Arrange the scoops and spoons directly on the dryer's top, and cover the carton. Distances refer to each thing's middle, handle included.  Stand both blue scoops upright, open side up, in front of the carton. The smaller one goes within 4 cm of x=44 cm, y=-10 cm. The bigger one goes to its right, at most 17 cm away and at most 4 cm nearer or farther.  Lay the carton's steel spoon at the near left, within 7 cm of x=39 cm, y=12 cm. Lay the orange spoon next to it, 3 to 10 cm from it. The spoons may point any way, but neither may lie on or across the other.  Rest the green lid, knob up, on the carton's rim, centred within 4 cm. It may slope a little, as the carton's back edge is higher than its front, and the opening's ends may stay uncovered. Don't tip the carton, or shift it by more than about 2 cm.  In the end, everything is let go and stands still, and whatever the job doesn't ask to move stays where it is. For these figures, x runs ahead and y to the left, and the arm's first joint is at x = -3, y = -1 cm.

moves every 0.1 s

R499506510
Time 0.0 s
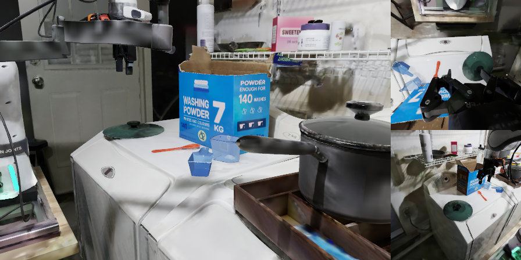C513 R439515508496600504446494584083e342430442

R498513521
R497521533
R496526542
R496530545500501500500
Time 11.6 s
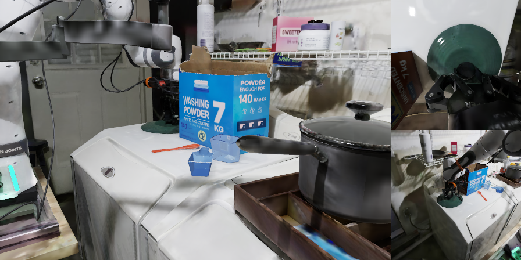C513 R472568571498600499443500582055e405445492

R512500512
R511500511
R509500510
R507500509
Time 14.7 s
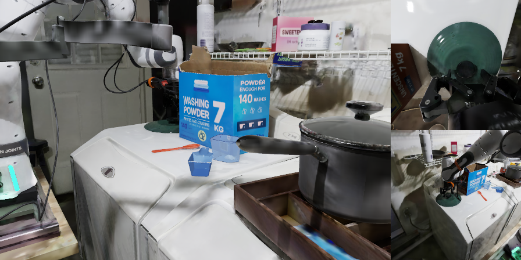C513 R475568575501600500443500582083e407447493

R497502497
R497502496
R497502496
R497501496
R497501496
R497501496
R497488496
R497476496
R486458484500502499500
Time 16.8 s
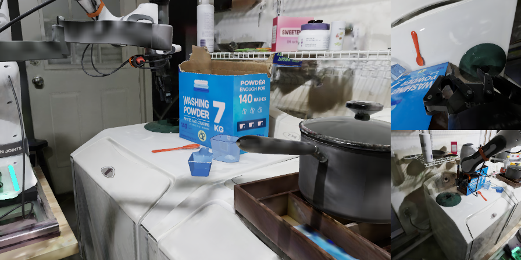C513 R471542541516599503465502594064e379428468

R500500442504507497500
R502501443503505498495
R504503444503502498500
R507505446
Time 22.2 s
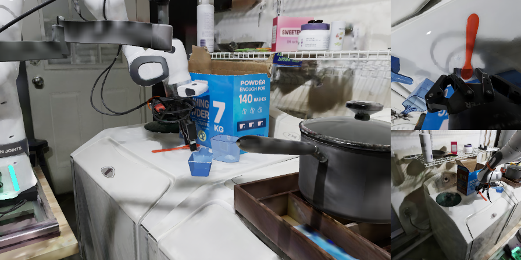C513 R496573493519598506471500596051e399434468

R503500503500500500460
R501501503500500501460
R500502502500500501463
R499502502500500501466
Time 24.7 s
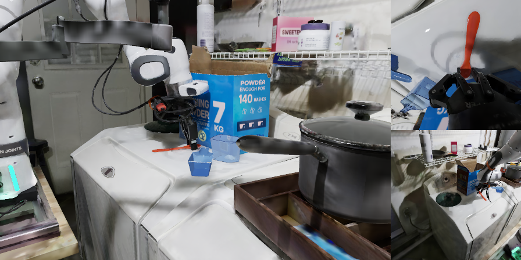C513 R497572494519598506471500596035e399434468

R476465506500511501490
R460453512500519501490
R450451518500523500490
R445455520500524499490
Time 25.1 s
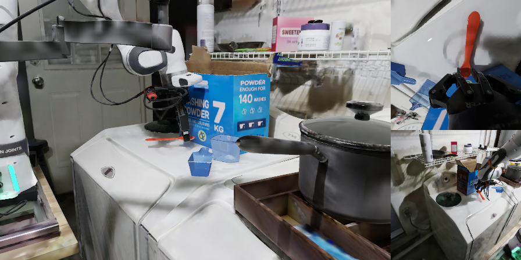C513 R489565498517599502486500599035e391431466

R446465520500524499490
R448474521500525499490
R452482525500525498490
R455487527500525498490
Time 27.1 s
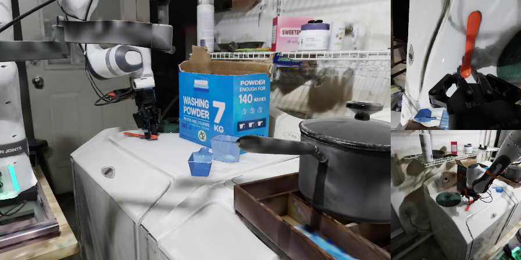C513 R458572521514598489546503589035e384429470

R502501501502501497490
R502498500502501497490
R502498500502501497490
R502498500502501497490
R502498500502501497490
R502498499502501497490
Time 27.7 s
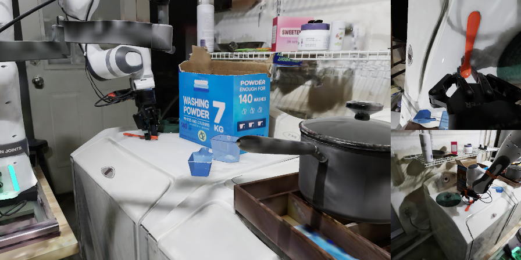C513 R459572522515598490546502589035e385429471

R502498499502501497490
R501498498501501497490
R500498498501501497490
R500498498
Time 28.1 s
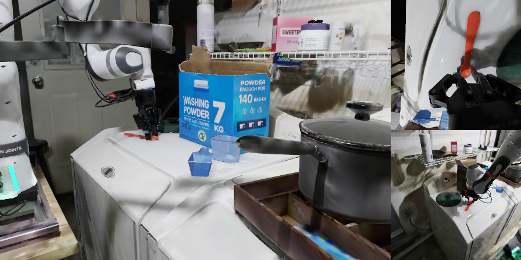C513 R459572522515598490546502589035e385429471

R500498498
R500498498
R500498498
R499498498
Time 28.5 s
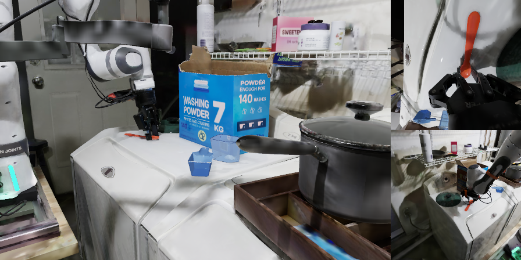C513 R460572522517598491547500588035e385429470

R498498498
R497497498
R497498499
R497498499
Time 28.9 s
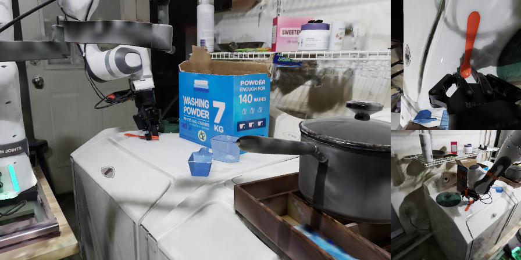C513 R459572521517598491547500588035e385429470

R498498500
R498498500
R499498500
R499498500500500500522
R499498500500500500522
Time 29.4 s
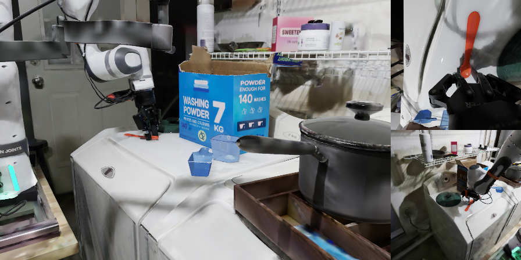C513 R459572521517598491547500588038e385429470

R499498500500500500522
R499497501500500500515
R500496502500500500506
R500496502
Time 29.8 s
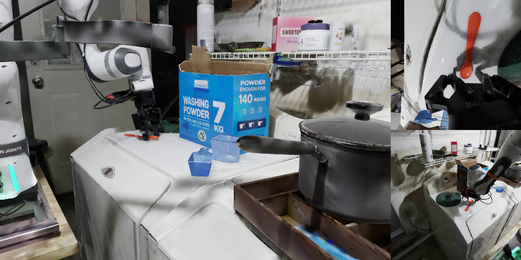C513 R459572521517598491547500588057e384429470

R500496502
R500496501
R500496501
R500497501
R500497501
R500498500
R499486501
R498473501
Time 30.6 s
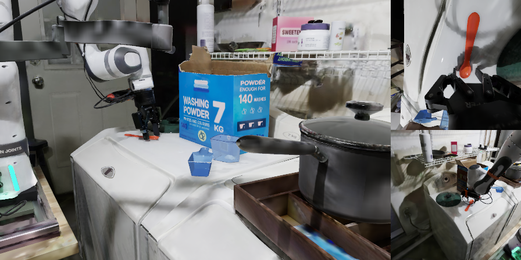C513 R459571521518598491547499588057e383429469

R509458487500500501500
R518448471501500503500
R524452462503499506500
R527461459505499508500
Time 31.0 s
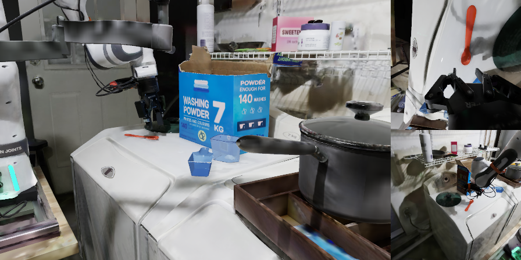C513 R464559515516598494549497587057e377427464

R526472459506499510500
R525480461507499512500
R525485463508499513500
R526486465508498514500
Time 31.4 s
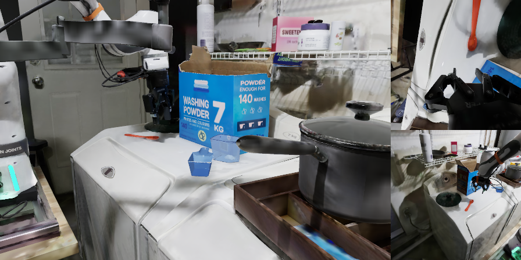C513 R471554504509600500551496586057e375426459

R527486465509498514500
R528488466509498514500
R529490466510499514500
R530491466510499515500
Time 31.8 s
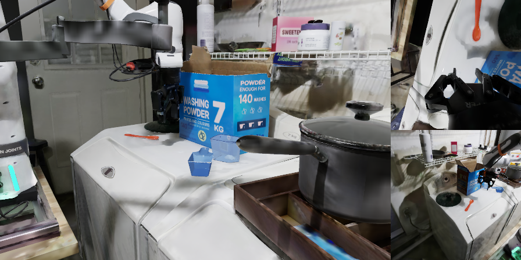C513 R478549490496599510553494584057e379427458

R531492466510498515495
R532492467510498514495
R533493467510498513500
R533494468510498513500
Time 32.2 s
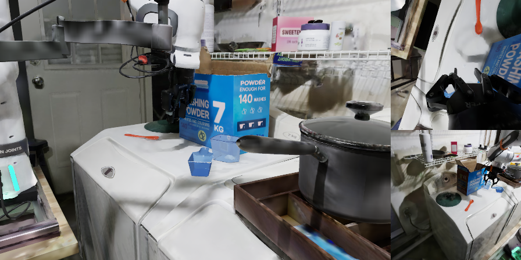C513 R485546478484597518556494583052e387429459

R534494468509498512500
R536494468508498510500
R538494468506497507500
R540494469505497505500
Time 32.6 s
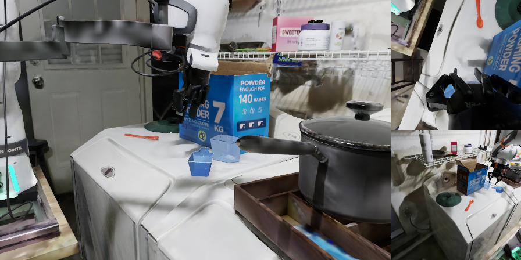C513 R493544467477595523557494582052e398432459

R541494471504497503500
R543494473504497503500
R546494476504496503500
R549495478504496502500
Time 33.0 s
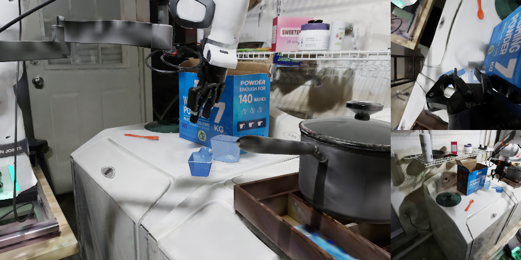C513 R503541457476594523557495582052e407437459

R553497482504496502500
R554500486504497502500
R556502490504497502500
R557504494504496502500
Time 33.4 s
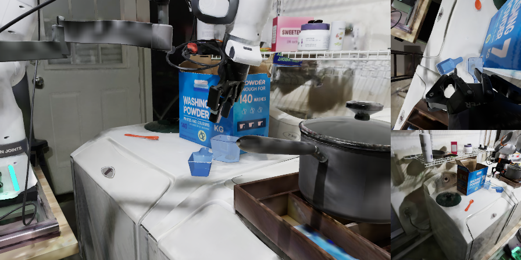C513 R514540452477595523558495582052e416444459

R558507498504496502500
R557509501504496502500
R545509502505496502500
R539511504505497502500
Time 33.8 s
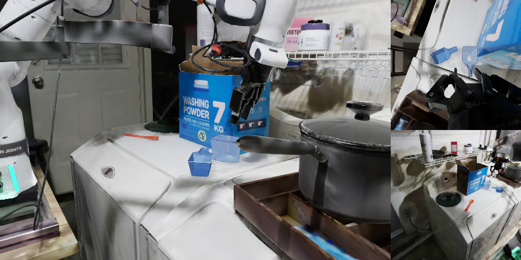C513 R529541451476594522556495583052e429457458

R534512505504498502500
R531511506504498501500
R527510506504499501500
R522508506504500501500
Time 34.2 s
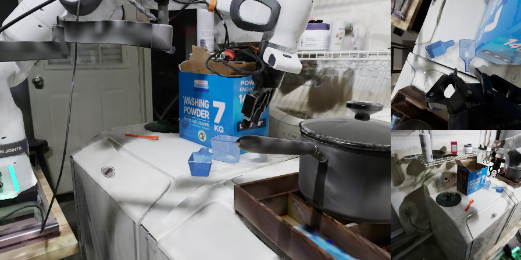C513 R536544452475594522555495584052e436467456

R516508506505500501500
R511508506505500501500
R508509507505500501500
R506510507505500501500
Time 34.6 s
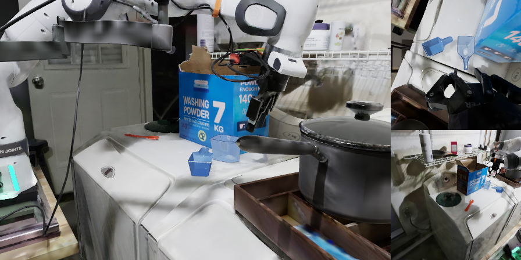C513 R538547452475594521555496584052e438472455

R505510508505500501500
R505509507505500501500
R505506507505500501500
R506504506505501500500
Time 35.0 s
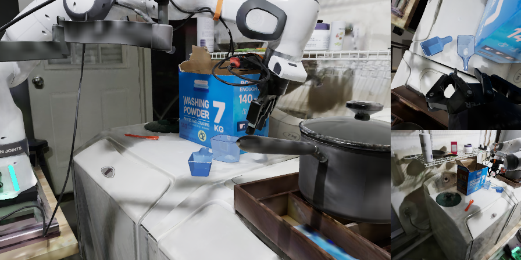C513 R538549453474594521554496584052e439473455

R505502505505501500500
R505501505505501500500
R505501505505500500500
R505501505505500500500
R505502505505500500500
R504502505505500500500
R504502505505500500500
R504502505505500500500
R504502505505500500500
R504502505505500500500
